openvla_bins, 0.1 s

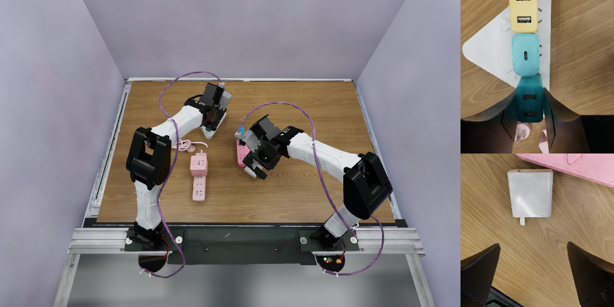R 127 53 951, -26 29 92, 59 -71 39, 79. L -81 -124 1046, 11 -10 99, 87 50 -5, 25. Camera 940, 0 -48 -88

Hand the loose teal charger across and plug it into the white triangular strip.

128 128 128 128 128 128 247 127 128 129 128 128 127 0
